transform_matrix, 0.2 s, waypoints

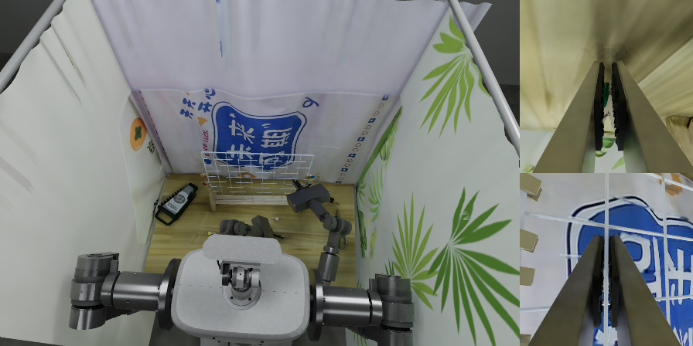R 591 -183 255, 81 37 -46, -42 91 -2, 2. L 406 -131 20, 20 -58 -79, 94 34 -2, 4. Camera -159 -36 1514, 53 1 -85, 7 -100 2
right matrix: -0.412 -0.424 0.807 0.591 -0.216 0.905 0.366 -0.183 -0.885 -0.024 -0.464 0.255; gripper: 0.002
left matrix: -0.281 0.939 0.197 0.406 0.741 0.343 -0.577 -0.131 -0.609 -0.017 -0.793 0.020; gripper: 0.004

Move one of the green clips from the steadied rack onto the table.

right gripper: 0.000
left matrix: -0.270 0.942 0.200 0.408 0.744 0.336 -0.577 -0.129 -0.611 -0.008 -0.792 0.013; gripper: 0.026
